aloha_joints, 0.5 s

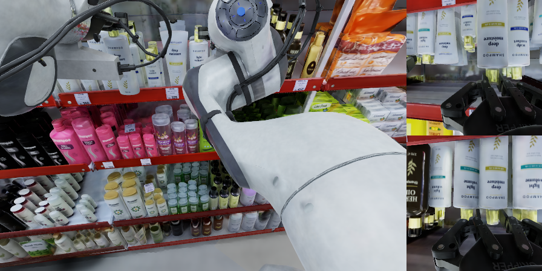R joints -23 -36 29 -125 -7 160 23, 566 -178 796, 92 -15 -36, 15 99 -2, 40. L joints -19 -38 -2 -124 21 154 -25, 496 96 851, 92 -18 -34, 19 98 0, 21. Camera -47 -44 982, 74 -9 -67, -12 -99 0
[-0.325, -0.661, -0.042, -2.160, 0.368, 2.692, -0.433, 0.24, -0.405, -0.631, 0.498, -2.183, -0.114, 2.786, 0.396, 0.46]

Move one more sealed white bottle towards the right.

[-0.325, -0.661, -0.042, -2.160, 0.368, 2.692, -0.433, 0.00, -0.409, -0.616, 0.506, -2.161, -0.118, 2.803, 0.409, 0.00]
